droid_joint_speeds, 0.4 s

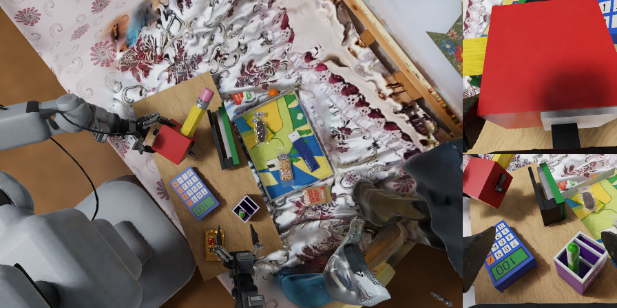R joints -101 37 55 126 45 -31 -44, 337 -161 294, 43 75 -51, 78 -59 -21, 93. L joints 102 -34 -39 -124 -3 2 34, 340 171 196, 51 -61 -60, -85 -29 -43, 95. Camera 438 -45 1390, 2 5 -100, 78 -63 -1

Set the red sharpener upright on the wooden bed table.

[0.89, -0.36, -1.00, -0.30, 0.25, 0.24, -0.06, 0.08, -0.06, 0.04, 0.10, -0.02, 0.34, -0.25, -0.13, 0.45]
